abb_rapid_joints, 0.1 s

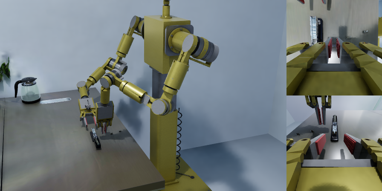R joints -66 87 -135 46 -79 50 -105, 475 9 43, 3 91 -41, 100 -4 0, 48. L joints -114 -89 139 -95 -33 93 37, 427 125 44, -2 -35 -94, -100 4 1, 11. Torso joints 248. Base. Camera 810 1784 872, -33 -88 -34, -94 35 0
T_ROB_R: MoveAbsJ [-66.0,86.7,-135.2,46.2,-79.1,50.1,-105.5], vmax, fine, tool0;
T_ROB_R: g_MoveTo 47.6;
T_ROB_L: MoveAbsJ [-113.9,-89.0,138.7,-94.6,-32.7,93.3,37.1], vmax, fine, tool0;
T_ROB_L: g_MoveTo 10.9;
Set_torso [248.2];
Set_base [0.0,0.0,0.0];

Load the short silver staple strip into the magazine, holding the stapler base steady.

T_ROB_R: MoveAbsJ [-66.0,87.0,-135.0,45.6,-79.1,50.3,-106.0], vmax, fine, tool0;
T_ROB_R: g_MoveTo 49.7;
T_ROB_L: MoveAbsJ [-113.8,-89.0,138.6,-94.4,-32.5,93.1,37.3], vmax, fine, tool0;
T_ROB_L: g_MoveTo 4.9;
Set_base [0.2,0.1,0.0];
